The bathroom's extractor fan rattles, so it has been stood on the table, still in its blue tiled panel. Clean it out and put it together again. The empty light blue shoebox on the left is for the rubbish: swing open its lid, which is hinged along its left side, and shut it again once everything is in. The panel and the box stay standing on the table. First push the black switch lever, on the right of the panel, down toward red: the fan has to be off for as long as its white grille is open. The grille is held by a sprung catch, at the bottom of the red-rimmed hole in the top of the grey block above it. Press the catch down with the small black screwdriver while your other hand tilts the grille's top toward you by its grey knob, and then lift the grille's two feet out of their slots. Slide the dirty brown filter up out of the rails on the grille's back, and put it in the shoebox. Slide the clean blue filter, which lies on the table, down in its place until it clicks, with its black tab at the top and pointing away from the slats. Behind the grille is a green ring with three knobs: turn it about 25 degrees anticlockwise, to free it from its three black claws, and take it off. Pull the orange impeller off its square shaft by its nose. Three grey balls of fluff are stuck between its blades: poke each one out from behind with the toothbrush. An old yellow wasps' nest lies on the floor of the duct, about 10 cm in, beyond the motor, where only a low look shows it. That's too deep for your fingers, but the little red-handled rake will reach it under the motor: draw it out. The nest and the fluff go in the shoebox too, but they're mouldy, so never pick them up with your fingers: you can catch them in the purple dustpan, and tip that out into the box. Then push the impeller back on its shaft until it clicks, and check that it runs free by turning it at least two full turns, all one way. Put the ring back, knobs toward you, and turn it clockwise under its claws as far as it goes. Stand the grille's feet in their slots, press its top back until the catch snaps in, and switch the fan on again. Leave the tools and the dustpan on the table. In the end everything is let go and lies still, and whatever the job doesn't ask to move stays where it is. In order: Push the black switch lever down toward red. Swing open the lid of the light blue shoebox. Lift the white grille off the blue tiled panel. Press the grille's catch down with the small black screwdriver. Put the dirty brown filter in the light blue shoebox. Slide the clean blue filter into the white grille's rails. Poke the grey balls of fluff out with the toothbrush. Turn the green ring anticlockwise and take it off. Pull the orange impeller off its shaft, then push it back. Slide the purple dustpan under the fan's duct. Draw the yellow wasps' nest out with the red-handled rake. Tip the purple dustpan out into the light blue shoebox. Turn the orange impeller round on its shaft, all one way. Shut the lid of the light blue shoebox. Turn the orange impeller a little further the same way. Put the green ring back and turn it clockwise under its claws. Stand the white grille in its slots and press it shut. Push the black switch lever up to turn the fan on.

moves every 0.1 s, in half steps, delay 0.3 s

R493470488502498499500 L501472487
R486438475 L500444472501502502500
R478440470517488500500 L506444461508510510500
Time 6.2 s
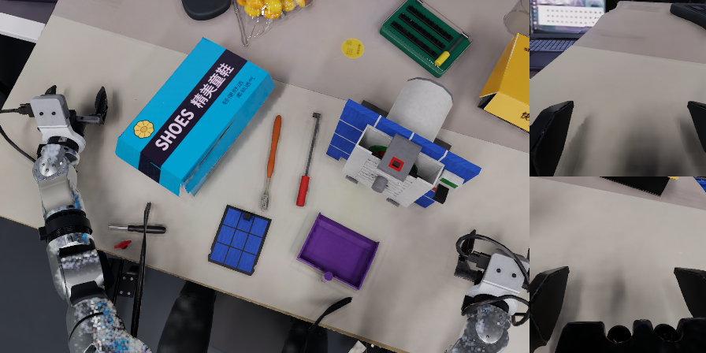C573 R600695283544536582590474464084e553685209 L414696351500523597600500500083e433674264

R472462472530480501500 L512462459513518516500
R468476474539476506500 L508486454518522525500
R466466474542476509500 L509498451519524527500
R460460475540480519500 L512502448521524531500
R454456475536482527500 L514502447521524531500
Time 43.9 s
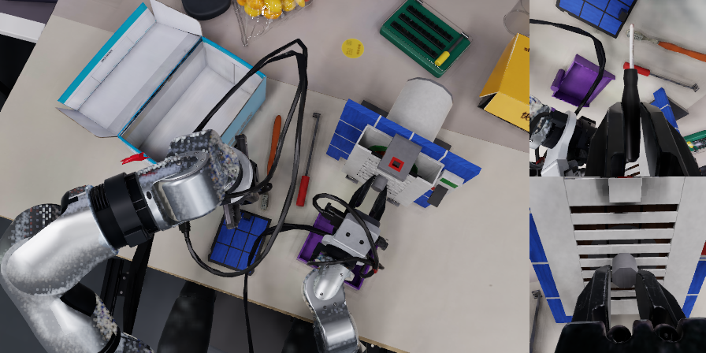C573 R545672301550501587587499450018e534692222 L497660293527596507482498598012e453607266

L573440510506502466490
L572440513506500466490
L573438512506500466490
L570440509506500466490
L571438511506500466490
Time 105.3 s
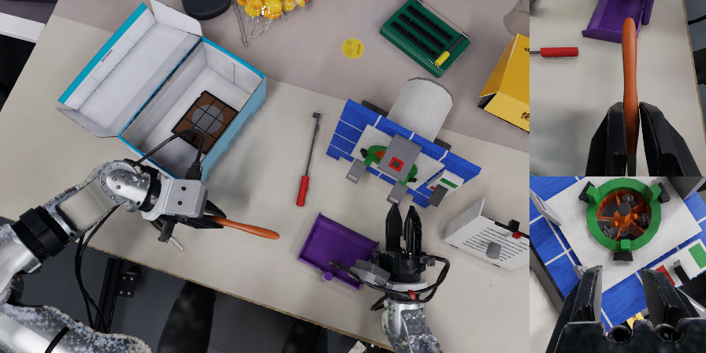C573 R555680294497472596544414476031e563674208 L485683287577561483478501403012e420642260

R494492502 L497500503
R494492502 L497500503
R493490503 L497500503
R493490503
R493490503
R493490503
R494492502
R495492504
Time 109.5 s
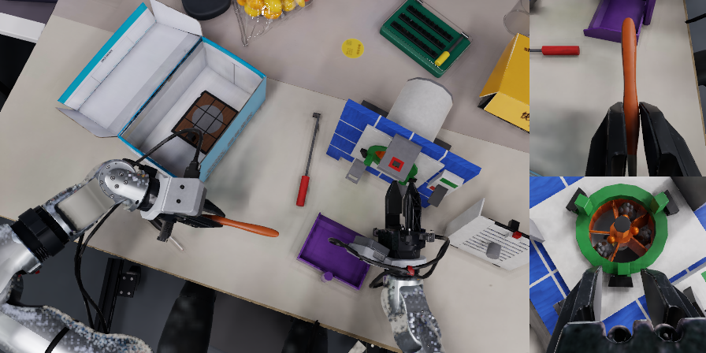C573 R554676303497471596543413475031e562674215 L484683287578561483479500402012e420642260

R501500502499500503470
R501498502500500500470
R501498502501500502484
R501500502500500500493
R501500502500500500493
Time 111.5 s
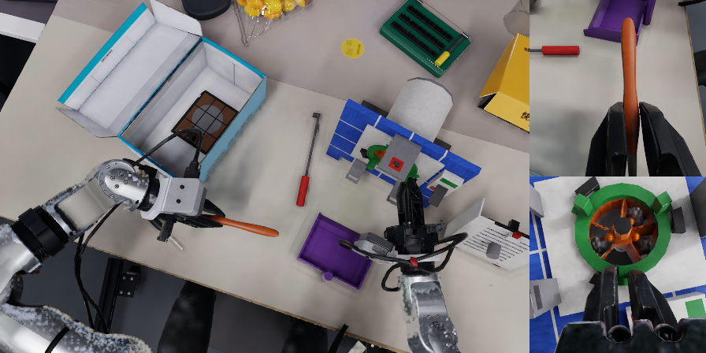C573 R555673303492491599515401492009e567666213 L484683287578561483479500402012e420642260

R494496490496500491493
R490498487
R493498488
R498498494
R503496497
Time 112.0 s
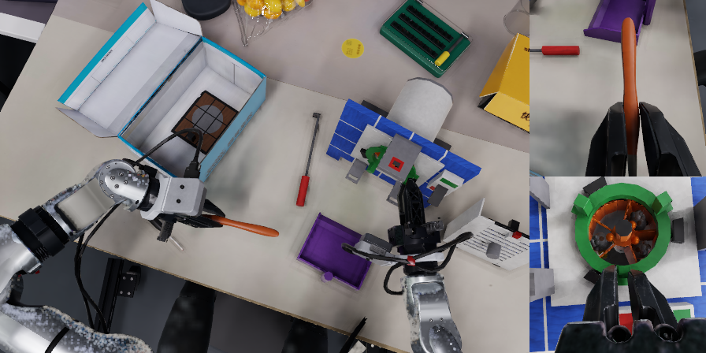C573 R554673302491498600504400498009e569663212 L484683287578561483479500402012e420642260

R504498499
R504496499
R504496499
R504496499
R504496500
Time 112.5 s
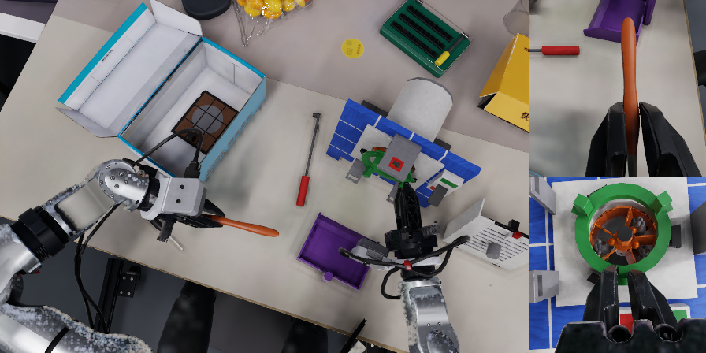C573 R553673301490499599503400499009e569662210 L484683287578561483479500402012e420642260

R504498500
R504498500
R504498500
R504496500
R504496500
R504498500
R504498500
R504496500
R504496500
R504498500
R504498500
R504496500
R504496500
R504496500
R504498500
R504496500
R504498500
R503498501
R488498475500504504493
R476500449497508510493
R471500443493510522493
R479498452491514531493
R492508458486516536493
R498518456482516537493
R504522455482514537493
R507524457483512539493
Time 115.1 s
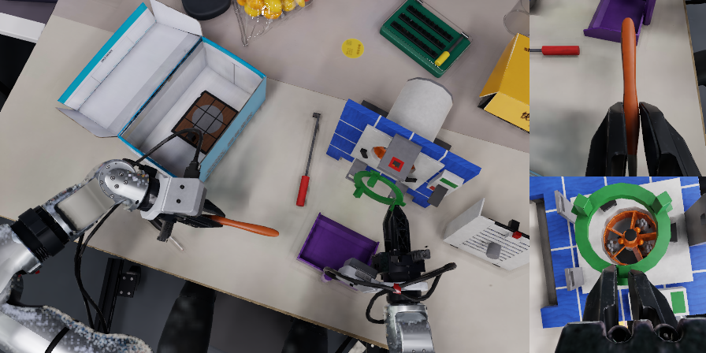C573 R549675292497504600517401505009e569663204 L484683287578561483479500402012e420642260

R512522459482510537493
R513520461480508538493
R515514466478506537493
R517512472478506537493
R520510475475504535493
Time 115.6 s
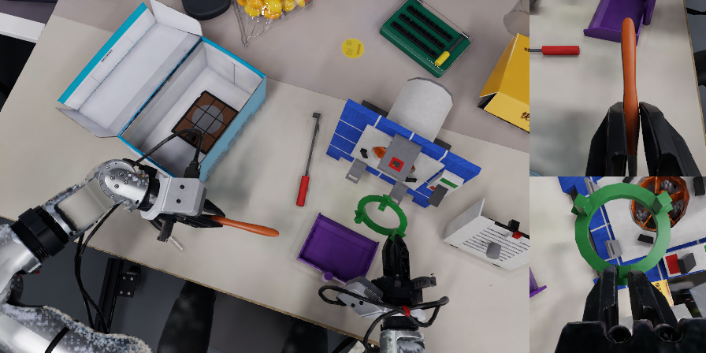C573 R551681282504520598544412517009e568660197 L484683287578561483479500402012e420642260

R523508476473506534493
R530504478470506533493
R531500479470504533493e497454486
R534498478469504531493e494460485
R536492477473504530493
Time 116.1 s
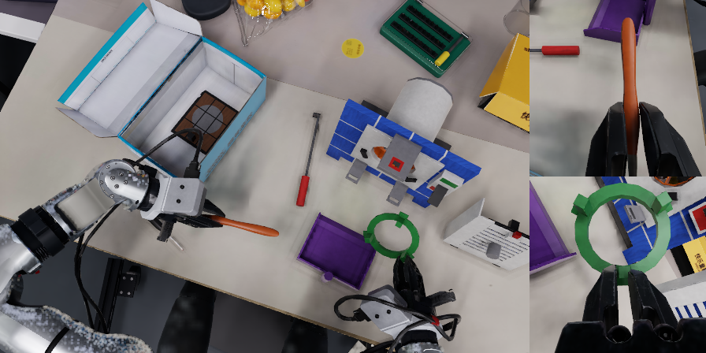C573 R555685275501541591564430531009e568650191 L484684287578561483479500402012e420642260

R540494471470502527493
R545496467472500526493
R551502454468498523493
R555512442466498524493
R554520436468498523493
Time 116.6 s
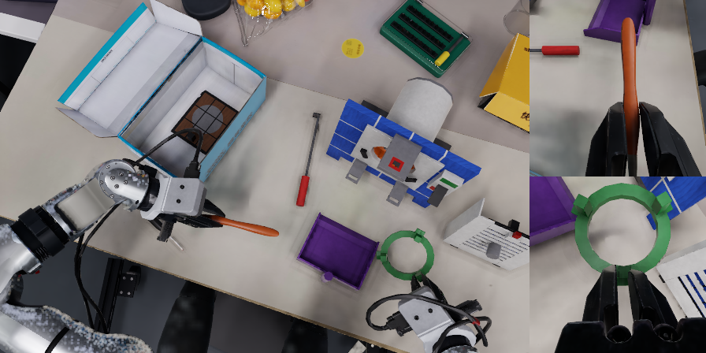C573 R562688267490563577578457545009e567643188 L484684287578561483479500402012e420642260

R551524433469498521493
R541522445478498515493
R534520450479498512493
R529522452479498512493
R527522453479498512493
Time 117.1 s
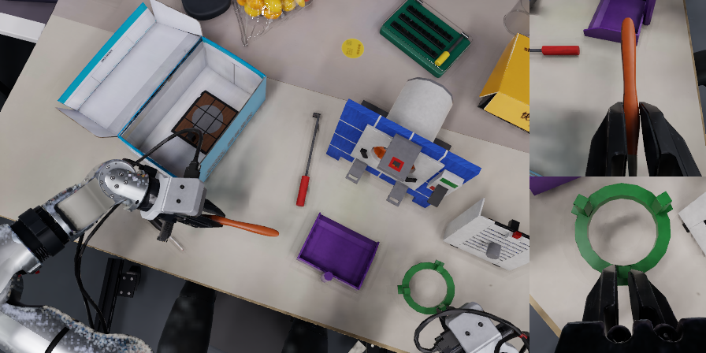C573 R571691255475576560582483555009e566643186 L484684287578561483479500402012e420642260

R523520461485498510493
R516514475490500506493
R509518486493502503493
R505520492
R506522493
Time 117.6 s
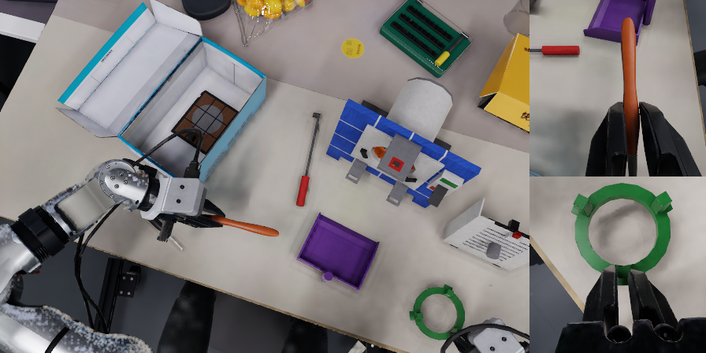C573 R576695247467581549581497559009e567642187 L484684287578561483479500402012e420642260

R508522493
R507522491
R507522491
R505520492496502501493
R506514493
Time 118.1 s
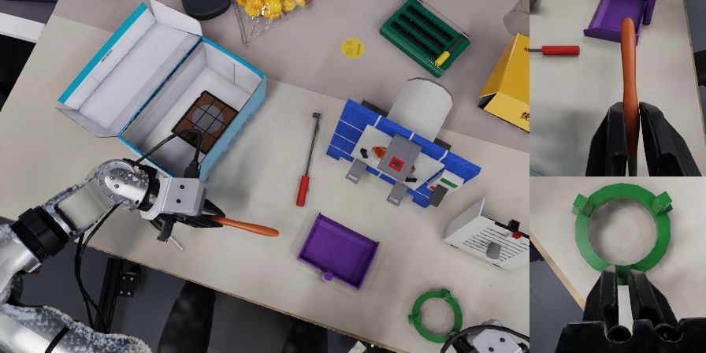C573 R576698246466581547580499559009e567643188 L484684287578561483479500402012e420642260

R505510492
R505506492
R505504496
R505504496
R505502496
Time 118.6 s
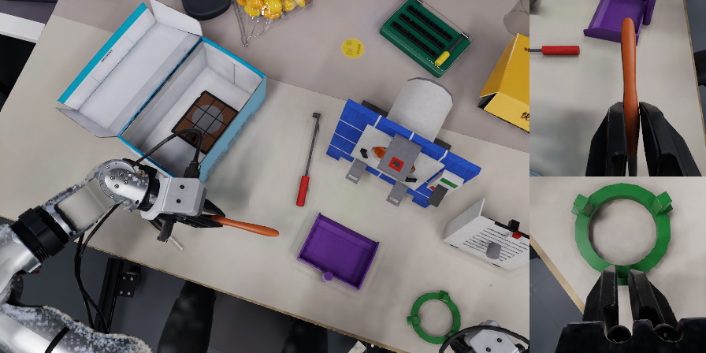C573 R577701245466582547580500559009e567645188 L484684287578561483479500402012e420642260

R505502496
R505502496
R505502496
R505502496
R505502496
R505502496
R503502497
R503502497
hold
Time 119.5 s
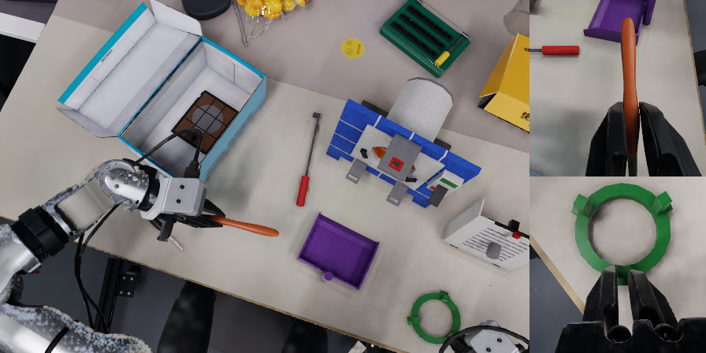C573 R577701245466582546580500559009e567645188 L484684287578561483479500402012e420642260

hold
hold
hold
R499502498500502500523
R499502498500502500523
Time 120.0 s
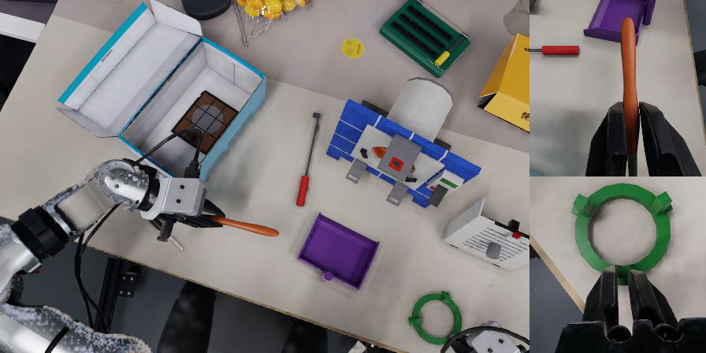C573 R577701245466582547581500559009e567645188 L484684287578561483479500402012e420642260

R498498501500500500517
R498494507
R498494505
R498494505
R498496505
R502480499
